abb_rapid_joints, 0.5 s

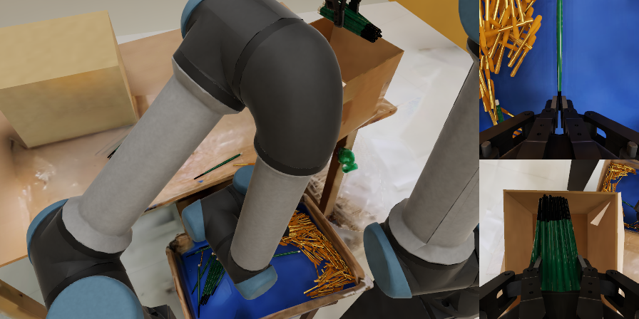R joints -184 -81 88 -87 -96 150, 514 -238 535, -18 -9 -98, -44 90 0, 36. L joints -249 -41 142 -187 -100 23, 202 36 67, -18 1 -98, -98 4 18, 3. Camera -146 147 969, 59 -13 -80, -22 -98 0
T_ROB_R: MoveAbsJ [-184.3,-81.4,88.4,-86.8,-96.1,150.1], vmax, fine, tool0;
T_ROB_R: g_MoveTo 36.5;
T_ROB_L: MoveAbsJ [-249.4,-40.9,142.2,-187.5,-99.6,23.2], vmax, fine, tool0;
T_ROB_L: g_MoveTo 3.4;

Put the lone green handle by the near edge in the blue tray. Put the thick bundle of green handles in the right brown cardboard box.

T_ROB_R: MoveAbsJ [-184.5,-81.6,88.8,-86.9,-96.1,150.3], vmax, fine, tool0;
T_ROB_R: g_MoveTo 0.3;
T_ROB_L: MoveAbsJ [-249.4,-40.1,142.1,-187.9,-99.7,23.2], vmax, fine, tool0;
T_ROB_L: g_MoveTo 0.1;
